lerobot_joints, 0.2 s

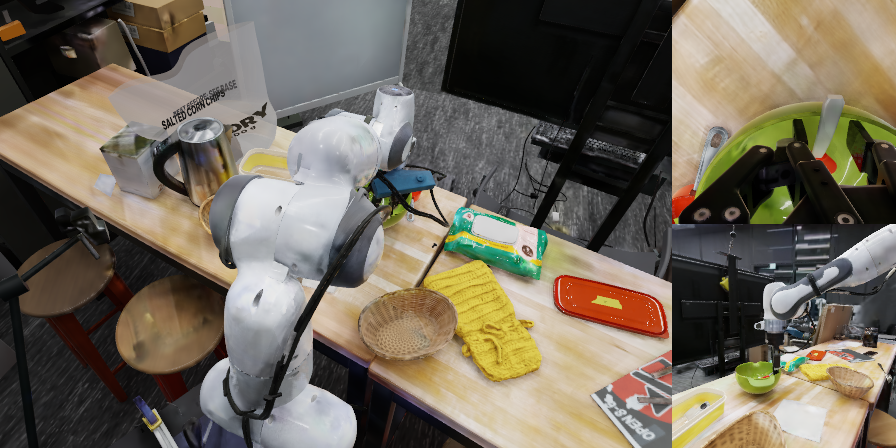R joints 27 6 0 -114 0 119 -35, 509 256 74, -2 -2 -100, -88 47 1, 37. Camera -95 -254 860, 45 52 -73, 75 -66 0
{"j1.pos": 27.1, "j2.pos": 6.3, "j3.pos": -0.3, "j4.pos": -114.4, "j5.pos": -0.5, "j6.pos": 118.6, "j7.pos": -35.4, "grip.pos": 41}

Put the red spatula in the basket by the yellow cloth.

{"j1.pos": 27.0, "j2.pos": 6.4, "j3.pos": -0.3, "j4.pos": -115.8, "j5.pos": -0.3, "j6.pos": 121.7, "j7.pos": -36.6, "grip.pos": 41}
